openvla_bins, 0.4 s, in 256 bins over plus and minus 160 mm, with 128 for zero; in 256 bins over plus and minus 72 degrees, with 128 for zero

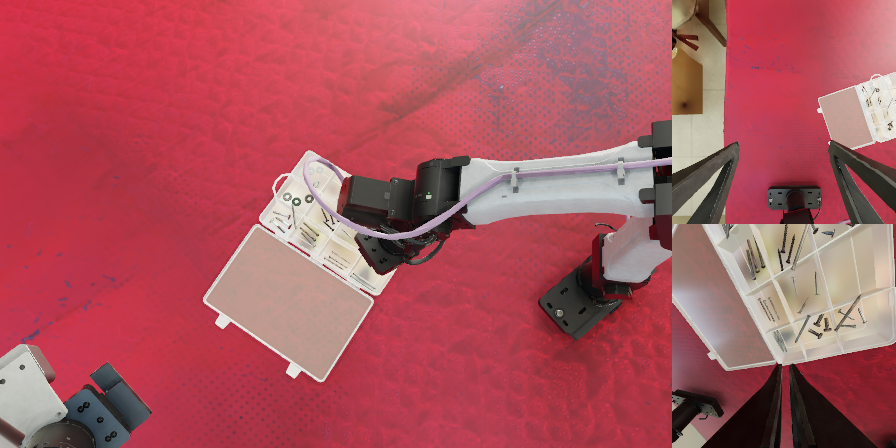R 65 52 857, -22 38 90, 82 -43 38, 7. L -272 198 593, -26 -8 96, 78 -60 16, 90. Camera 923, 0 -29 -96

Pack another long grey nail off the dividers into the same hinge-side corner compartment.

130 129 152 124 128 145 16 128 128 128 128 128 128 255
